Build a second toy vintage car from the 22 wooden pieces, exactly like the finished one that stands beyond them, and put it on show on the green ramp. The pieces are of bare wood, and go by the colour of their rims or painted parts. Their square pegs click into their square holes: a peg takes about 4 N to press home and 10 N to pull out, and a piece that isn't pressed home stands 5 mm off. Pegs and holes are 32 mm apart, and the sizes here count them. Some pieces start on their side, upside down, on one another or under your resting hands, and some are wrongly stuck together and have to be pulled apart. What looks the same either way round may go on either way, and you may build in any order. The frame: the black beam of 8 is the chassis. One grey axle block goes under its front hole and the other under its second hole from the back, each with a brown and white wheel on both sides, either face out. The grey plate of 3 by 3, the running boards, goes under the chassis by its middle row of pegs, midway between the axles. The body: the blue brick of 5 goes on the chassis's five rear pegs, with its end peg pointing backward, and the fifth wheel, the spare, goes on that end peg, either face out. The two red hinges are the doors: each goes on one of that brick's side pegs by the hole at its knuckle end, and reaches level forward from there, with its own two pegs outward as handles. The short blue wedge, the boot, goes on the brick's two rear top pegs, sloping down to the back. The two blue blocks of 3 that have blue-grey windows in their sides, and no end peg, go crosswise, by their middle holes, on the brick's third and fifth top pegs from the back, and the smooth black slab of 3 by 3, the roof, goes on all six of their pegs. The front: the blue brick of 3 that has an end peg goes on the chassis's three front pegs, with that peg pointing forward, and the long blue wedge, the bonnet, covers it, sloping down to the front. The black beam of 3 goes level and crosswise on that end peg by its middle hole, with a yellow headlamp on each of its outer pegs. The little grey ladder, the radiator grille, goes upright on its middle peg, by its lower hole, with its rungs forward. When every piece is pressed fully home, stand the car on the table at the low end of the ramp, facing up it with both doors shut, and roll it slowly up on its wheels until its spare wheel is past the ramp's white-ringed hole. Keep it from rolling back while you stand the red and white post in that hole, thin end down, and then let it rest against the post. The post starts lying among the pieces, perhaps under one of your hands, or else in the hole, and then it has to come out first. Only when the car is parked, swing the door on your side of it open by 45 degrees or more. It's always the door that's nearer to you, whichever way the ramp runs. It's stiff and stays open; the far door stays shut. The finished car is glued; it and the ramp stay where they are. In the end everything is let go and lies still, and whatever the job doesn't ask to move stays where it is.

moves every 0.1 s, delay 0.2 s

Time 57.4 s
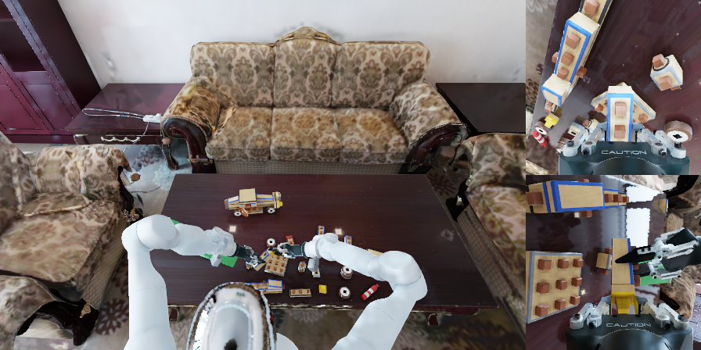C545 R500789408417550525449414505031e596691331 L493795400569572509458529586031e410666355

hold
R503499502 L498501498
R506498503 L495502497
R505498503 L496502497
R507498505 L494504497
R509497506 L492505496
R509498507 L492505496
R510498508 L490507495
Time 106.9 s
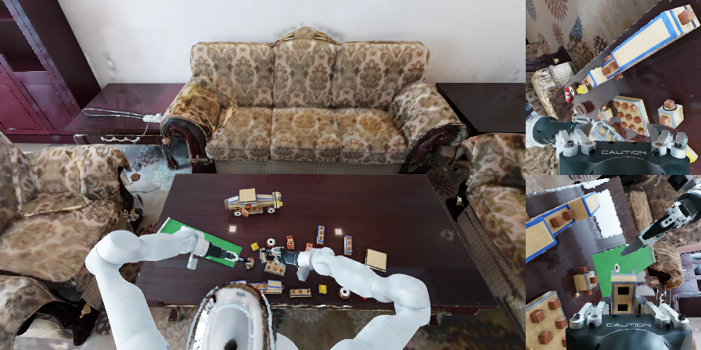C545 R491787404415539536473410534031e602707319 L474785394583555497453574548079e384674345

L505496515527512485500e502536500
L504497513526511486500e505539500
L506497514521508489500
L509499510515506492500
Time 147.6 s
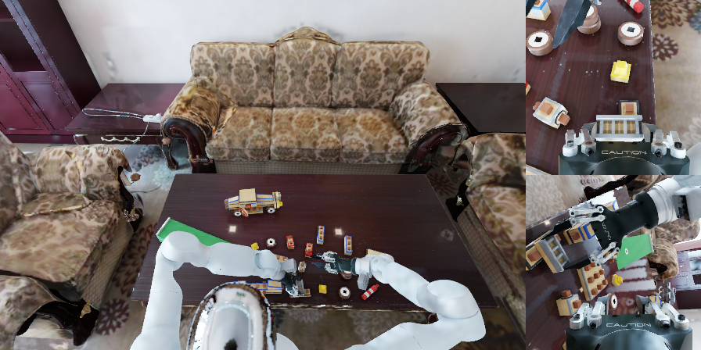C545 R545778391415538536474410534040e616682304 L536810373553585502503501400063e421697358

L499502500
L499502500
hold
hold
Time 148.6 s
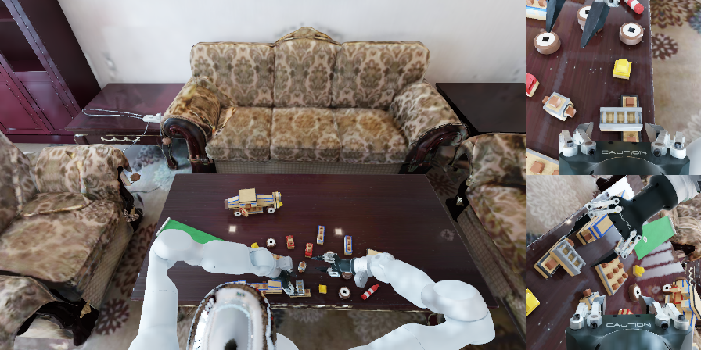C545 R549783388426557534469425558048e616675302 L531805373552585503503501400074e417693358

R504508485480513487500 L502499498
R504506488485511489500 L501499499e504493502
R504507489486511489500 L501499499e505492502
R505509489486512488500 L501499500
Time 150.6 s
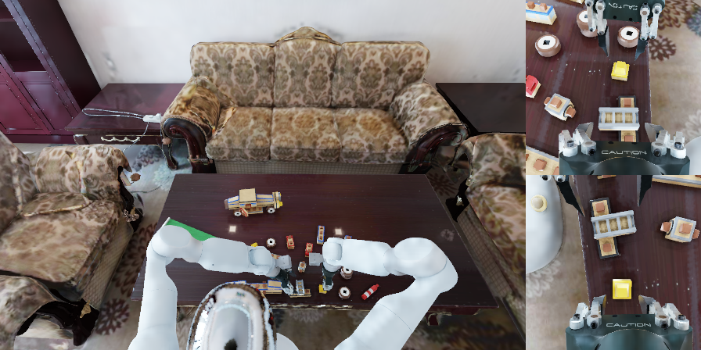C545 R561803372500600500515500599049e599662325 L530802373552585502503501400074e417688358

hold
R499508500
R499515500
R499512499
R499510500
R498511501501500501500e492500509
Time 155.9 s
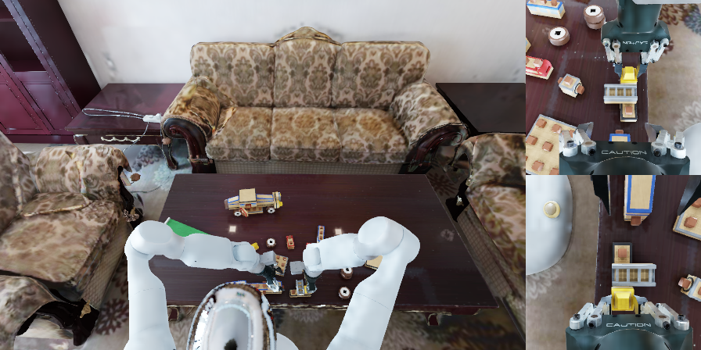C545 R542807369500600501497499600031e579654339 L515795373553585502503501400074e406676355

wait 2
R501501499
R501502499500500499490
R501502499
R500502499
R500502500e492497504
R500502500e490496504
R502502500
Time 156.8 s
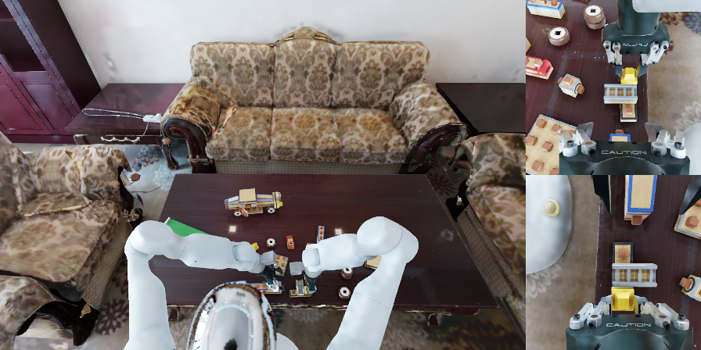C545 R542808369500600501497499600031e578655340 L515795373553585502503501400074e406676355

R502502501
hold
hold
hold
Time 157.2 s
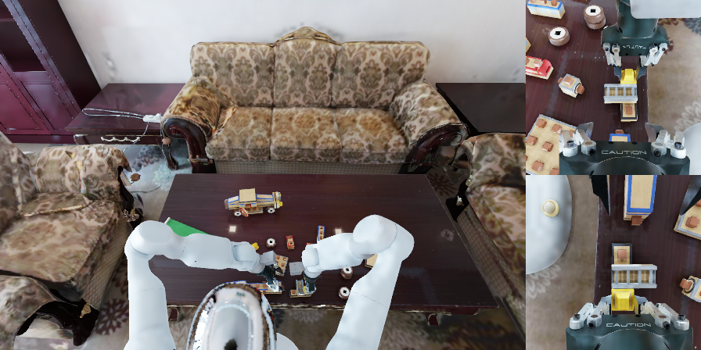C545 R542808369501600501497499600031e576654341 L515795373553585502503501400074e406676355

hold
R500503498
R501505498
R501506497
R501506497
R501504498
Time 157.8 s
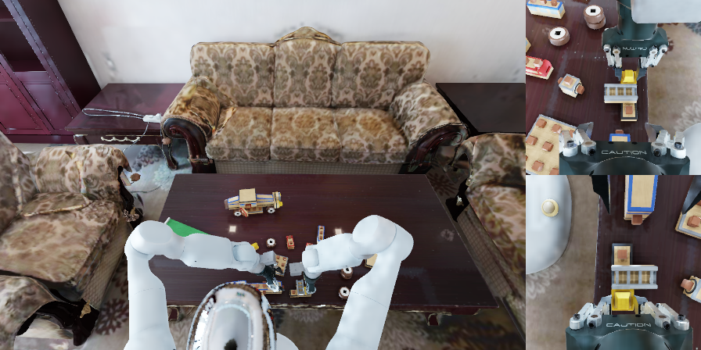C545 R542809369501600501497499600031e576655341 L515795373553585502503501400074e406676355

R501502498e495500502
R500502498e495499502
R501502498
R501502498
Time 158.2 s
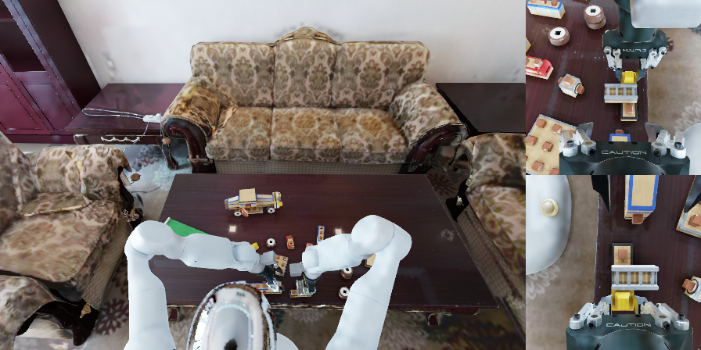C545 R542810369501600501497499600031e575655342 L515795373553585502503501400074e406676355

R500502498
R500502498
R501502498
R500501499
hold
R500501499500499500514
R500501499500499500513
R500501499500500500511
hold
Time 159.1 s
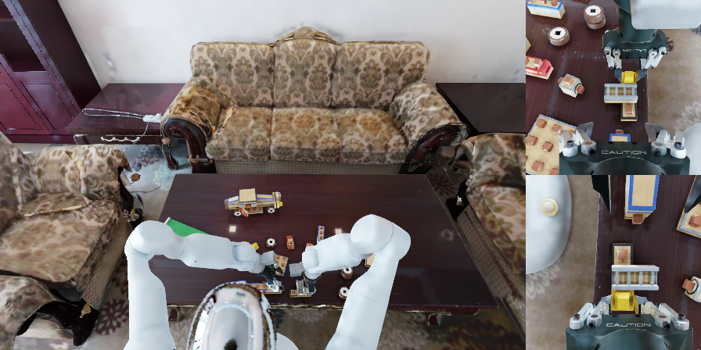C545 R542810369501600501497499600035e575655342 L515795373553585502503501400074e406676355

hold
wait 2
R500488499 L489499501
R500476499 L478498501
R497463504501495501506 L460497503
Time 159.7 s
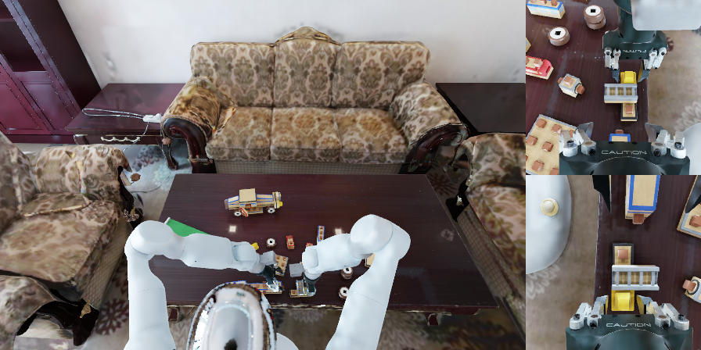C545 R542810368501600501496499600042e575654342 L515795373553585502502501400074e404676355

R494457506502491501506 L450496501
R480471519506479501505 L449497502
R468490529509468500500 L454497500e462499478
R463499532509465500500 L466498500e470502481
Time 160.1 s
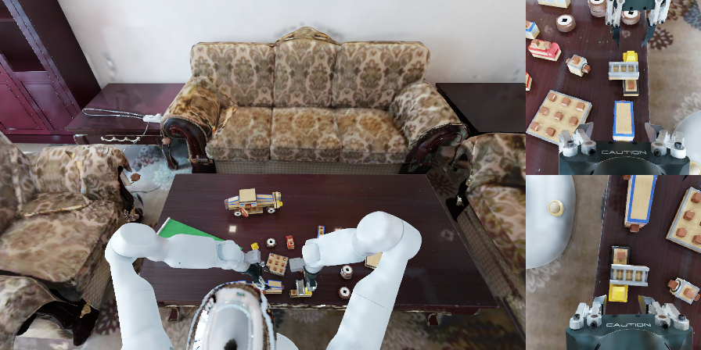C545 R540796371500600504485496599048e574644338 L499793375553585503502502400074e394672350

R462499535509466500500e481506512 L477498502
R463499536510467499500e485509511 L490499499
R462500534510467499500 L496499500
R462500534510466497500
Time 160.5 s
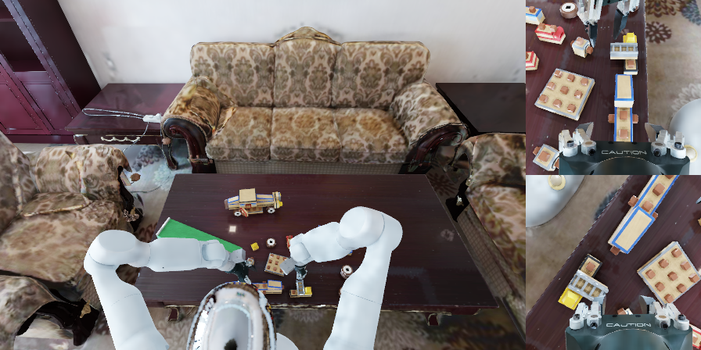C545 R525795384495599516438484577049e564643342 L486792375553585502503501400074e383671343

R463499535511467496500e484512510
R464500535512467495500e492517510
R463501534511468495500
R461503534512468494500
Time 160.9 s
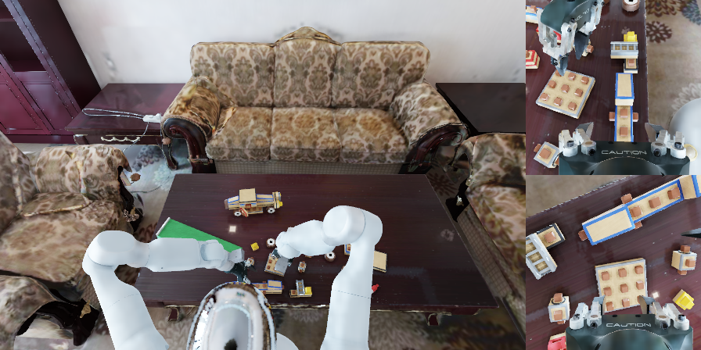C545 R510795399489595528408479533049e555647346 L486792375553585502503501400074e383671343

R464504536514468493500e485521510
R468509532513470492500e493527510
R468510531512473493500
R472510525510479494500
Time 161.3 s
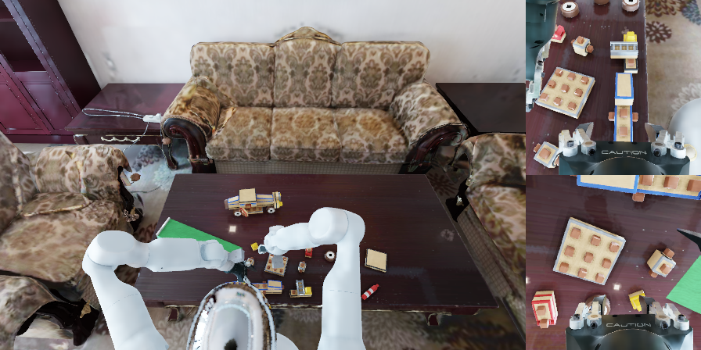C545 R494796413482590539402488482049e547654350 L486792375553585502503501400074e383671343

R482511521507486495500e496525506
R491514515504493497500e511530506
R495516512
R497510506
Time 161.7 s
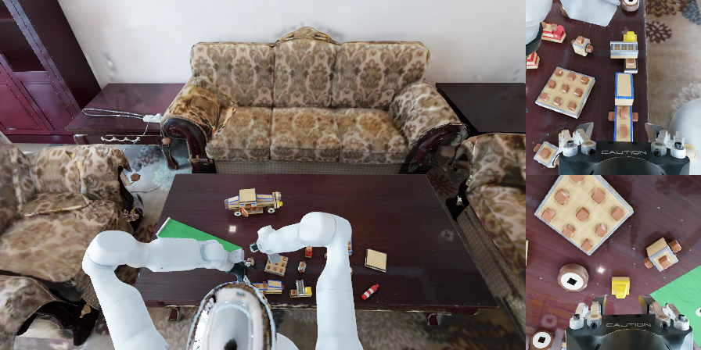C545 R484801422477587544411500454049e542663354 L486792375553585502503501400074e383671343

R498502503e504506501
R499498501e505503500
hold
hold
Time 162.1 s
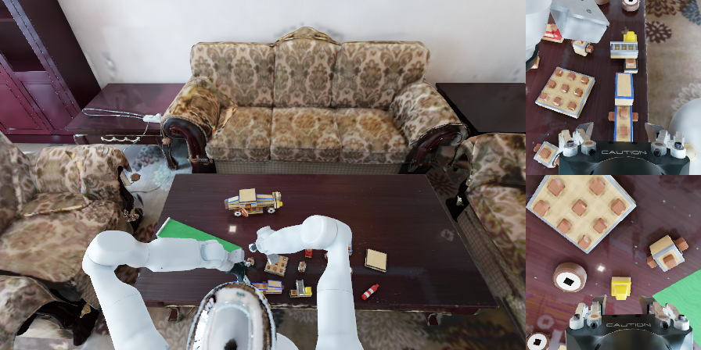C545 R483804424477587545411500454049e544669355 L486792375553585502503501400074e383671343

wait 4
R499508505
R497514508500501501500
R497512505e511523501
R498510505e516525500
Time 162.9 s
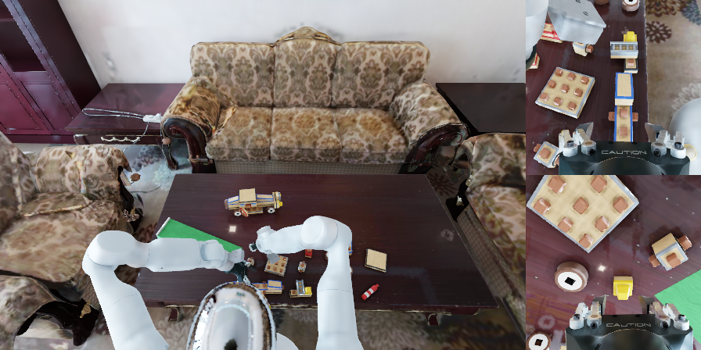C545 R483806426477587545411500455049e544671355 L486792375553585502503501400074e383671343

R497510506
R497510505
R497508504e507518499
R497507503e511520498
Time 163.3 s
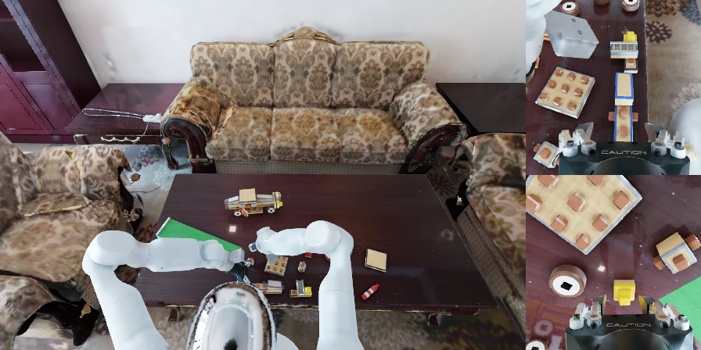C545 R482810428477586545411500455049e547679355 L486792375553585502503501400074e383671343

R498507503
R498506504
R498506504
R497505501e508516498
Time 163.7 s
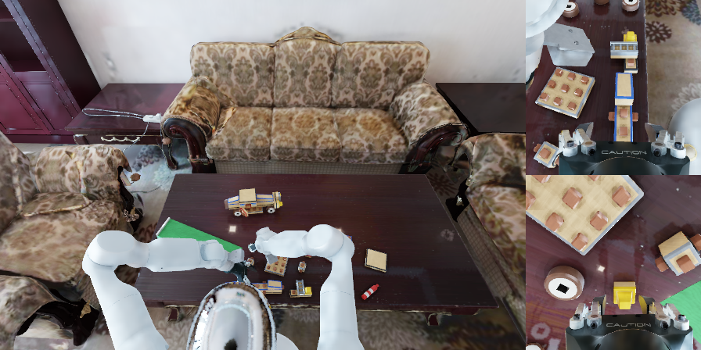C545 R482813429477586545411500455049e549685355 L486792375553585502503501400074e383671343

R498502500500500500460e509514497
R499501499499501501460
R499500500500501500462
R500500501500500500470
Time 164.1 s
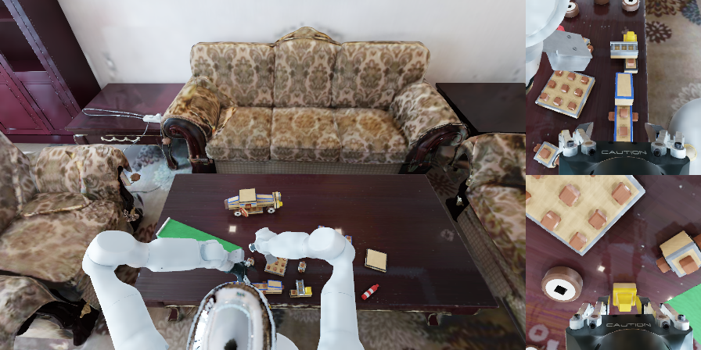C545 R481814430477587545411500455034e551689354 L486792375553585502503501400074e383671343

R499500500500500500470
R499500500500500500470
hold
hold
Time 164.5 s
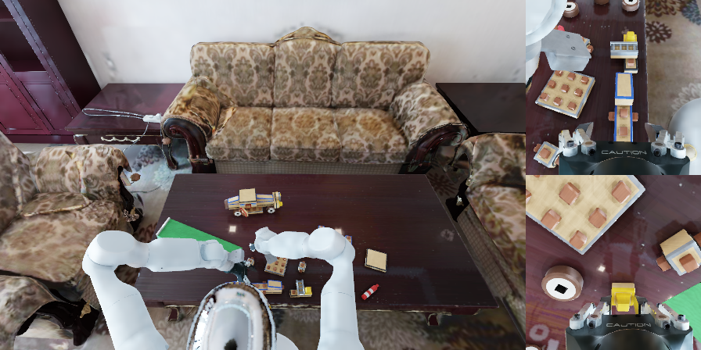C545 R481814430478586545410500455031e551688354 L486792375553585502503501400074e383671343

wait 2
R503489496500498500490
R505477492499495500490
R515464479498485498490
R523457466498477497490e547459486
R532462455498475497490e554461479
R530469448498474499490
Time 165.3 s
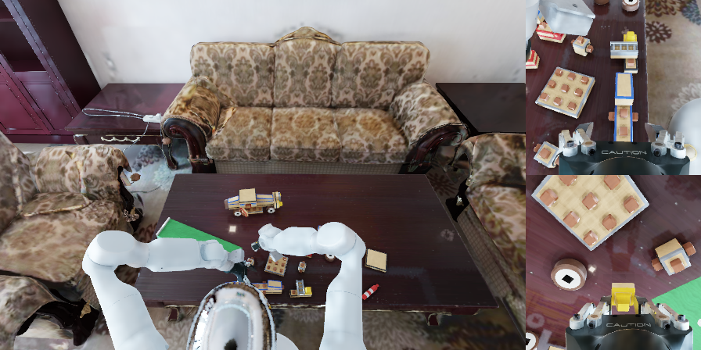C545 R485804424472588539419501442031e559679352 L486792375553585502503501400074e383671343

R533483442499473500490
R537493442500474501490
R539500440499474501490
R537500441500474501490
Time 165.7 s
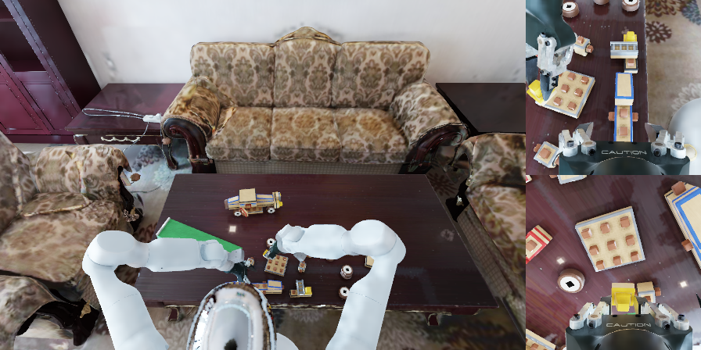C545 R498793403461588525448501415031e579665343 L486792375553585502503501400074e383671343

R538500443500475501490e534491470
R537500442500476501490e533494469
R529508455500481502490
R521516465500485501490
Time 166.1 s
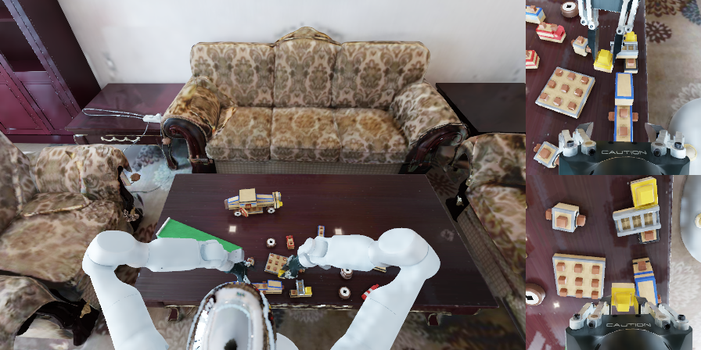C545 R514794379453588508485501401031e592660332 L486792375553585502503501400074e383671343

R512522482500492500490
R505523494
R501521500
R501517501
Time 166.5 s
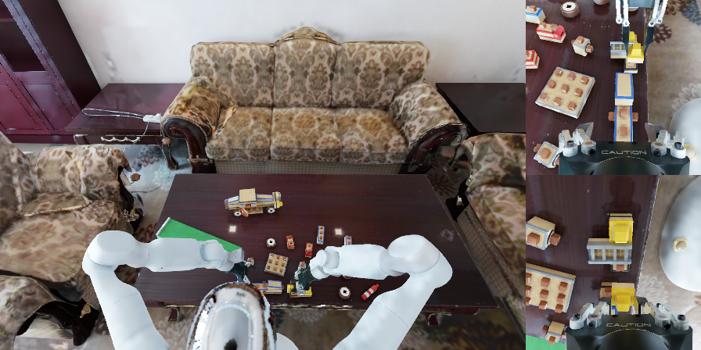C545 R521800367451587500503501400031e596662328 L486792375553585502503501400074e383671343

R500509502
R500503502
hold
hold
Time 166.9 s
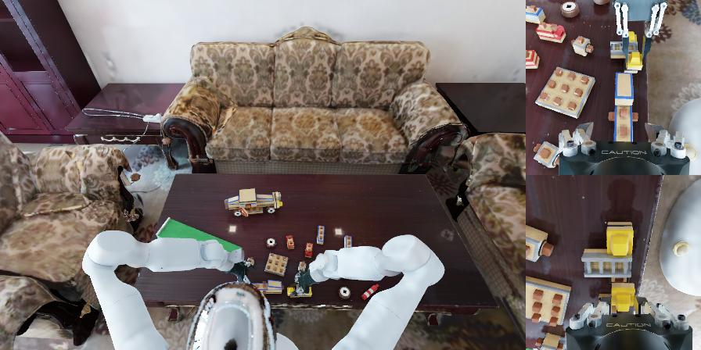C545 R521806367451587499503501400031e595666331 L486792375553585502503501400074e383671343

hold
R503500502500499501490
R506501502
R508502502
R507502501
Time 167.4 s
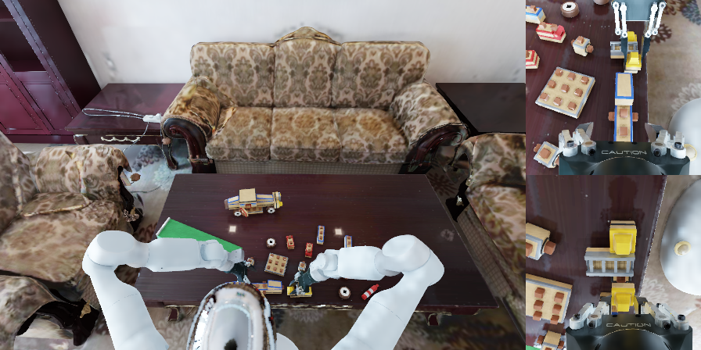C545 R521805367450587499504501400031e595666331 L486792375553585502503501400074e383671343

R507503501499500500490
R506502500
R504502499
R502501498
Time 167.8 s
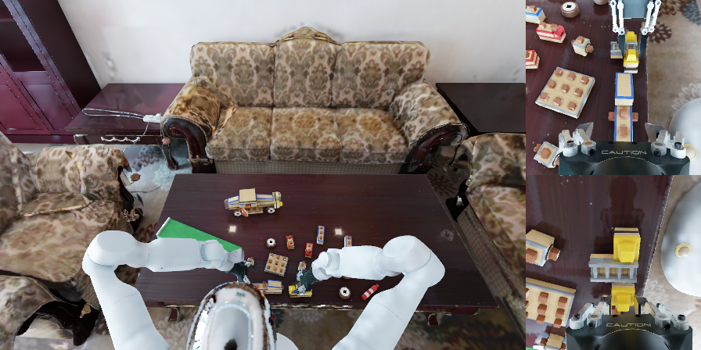C545 R523806369450586499504501400031e595666330 L486792375553585502503501400074e383671343

hold
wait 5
R500500499499499500490
R501501499499499499490
R501502501
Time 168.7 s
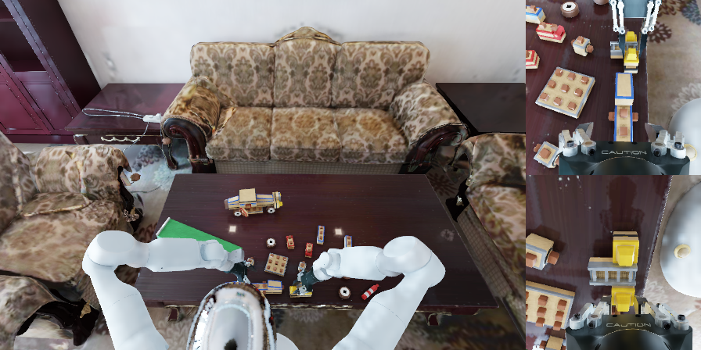C545 R525806368450587499504501400031e596666330 L486792375553585502503501400074e383671343

R500503500
R500503500
R500503500
R500503501
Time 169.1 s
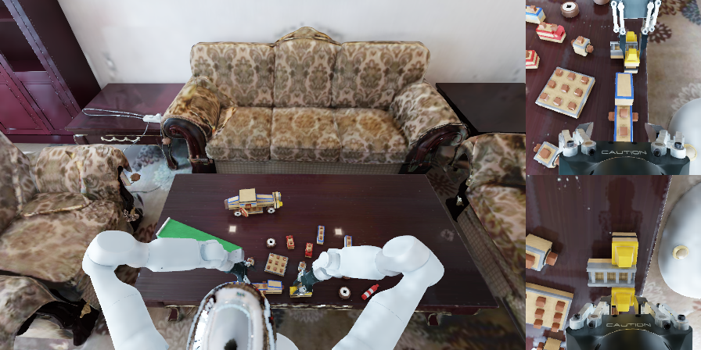C545 R525807368451587498504500400031e595667331 L486792375553585502503501400074e383671343

R499503500
R499502501
hold
hold
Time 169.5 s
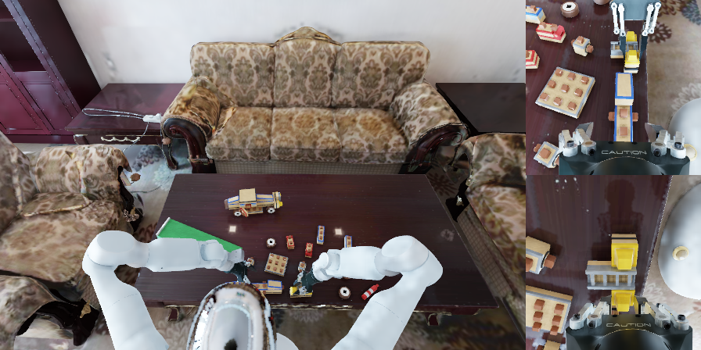C545 R525808368451587498504500400031e595667331 L486792375553585502503501400074e383671343

hold
R500502500
R501505499
R502506498499500499490
R503507498
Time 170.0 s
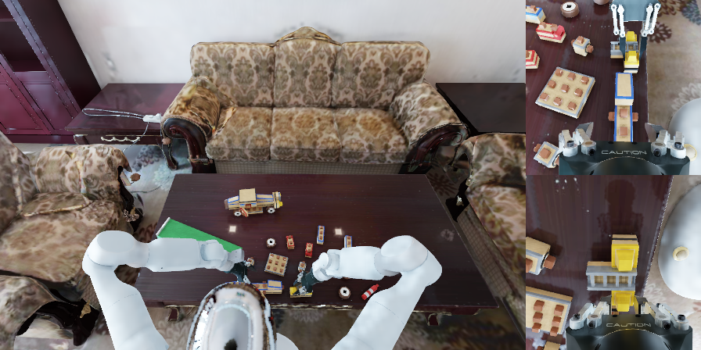C545 R525809368451587498504500400031e595668331 L486792375553585502503501400074e383671343

R502505498
R502503499
R502502499
R502502499
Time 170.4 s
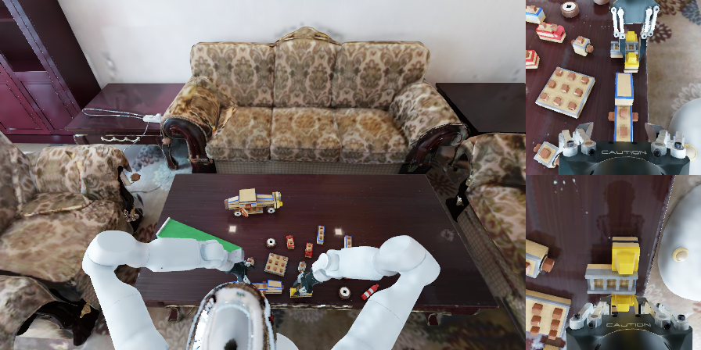C545 R525810368451587497505499400031e594669332 L486792375553585502503501400074e383671343

R502502499
R502502499
R502502499
R502502499
R502503498
R503504498
R503504498
R503504498
R503504498
R503504498
R503504498
R503504498
R503504498
R503504498
R503504498
R503504498
R501502499
R499500500500499500490
R500500500500499500514
R500501500500500500509
R500501500500500500507
hold
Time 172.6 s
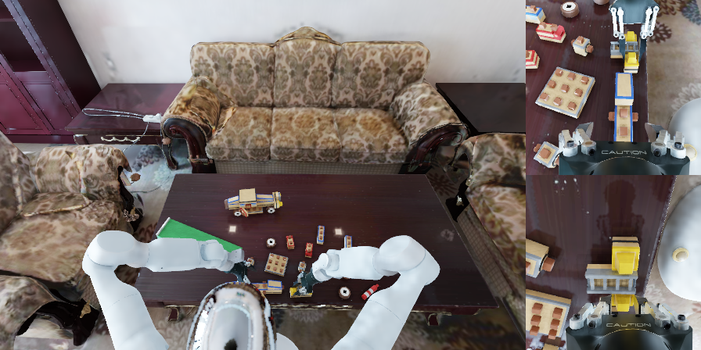C545 R525810368451587497505499400035e594669332 L486792375553585502503501400074e383671343

hold
hold
R505490501500500500540
R510480502500500500540
R504469517501506504540
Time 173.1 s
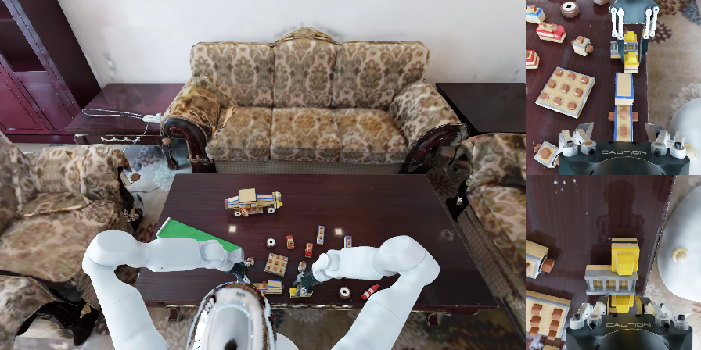C545 R525810368451587497505499400044e595668332 L486792375553585502503501400074e383671343

R495464529502511507531
R487473546502513510520
R482485556502514512509
R486507555502514511500e496533511
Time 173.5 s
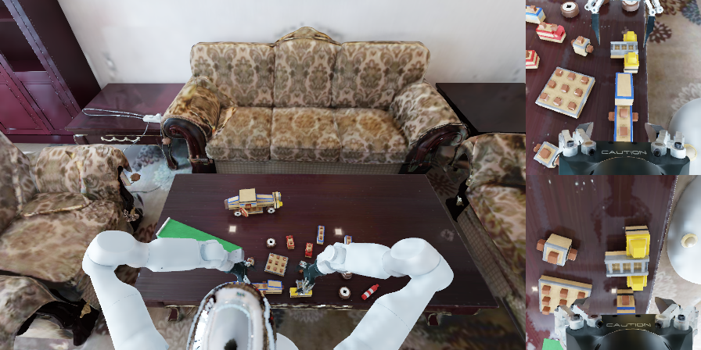C545 R525798377444583504495501400095e598666328 L486792375553585502503501400074e383671343

R488521548501513510500e493542513
R490526533500510508500
R491524522501506505500
R490519512501503502500
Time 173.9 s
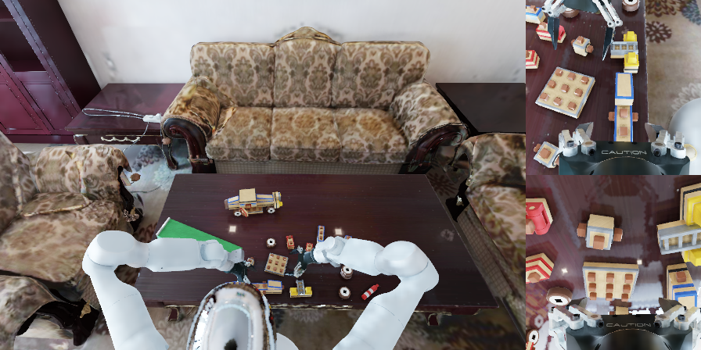C545 R518800397433573517476500403100e596677331 L486792375553585502503501400074e383671343

R489515506
R493507503
R498502502
hold
